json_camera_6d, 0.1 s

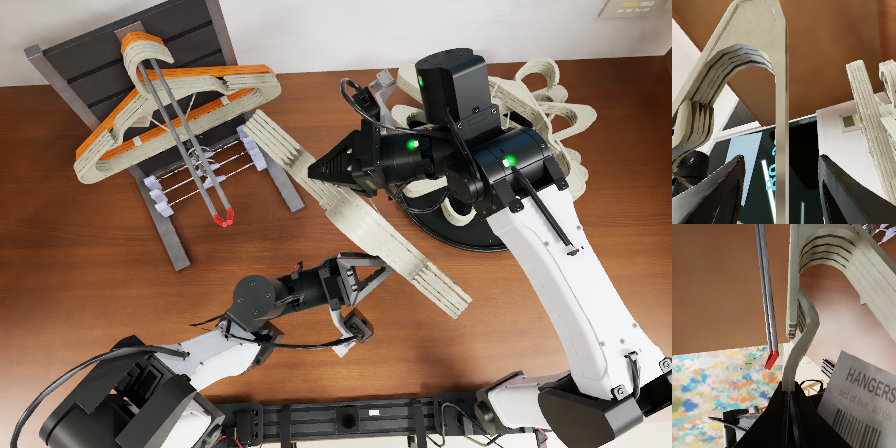R -22 -64 568, -92 11 38, 39 26 88, 3. L 73 59 668, 95 -31 -11, 9 -7 99, 47. Camera 900, -1 -36 -93
{"right": {"position": [-0.022, -0.064, 0.568], "rotation": [0.004, -0.958, 0.286, 0.392, 0.265, 0.881], "gripper": 0.003}, "left": {"position": [0.073, 0.059, 0.668], "rotation": [0.313, 0.949, 0.037, 0.089, -0.068, 0.994], "gripper": 0.047}}

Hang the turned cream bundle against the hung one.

{"right": {"position": [-0.022, -0.064, 0.568], "rotation": [0.002, -0.958, 0.287, 0.391, 0.265, 0.882], "gripper": 0.000}, "left": {"position": [0.082, 0.053, 0.668], "rotation": [0.323, 0.946, 0.037, 0.085, -0.068, 0.994], "gripper": 0.046}}
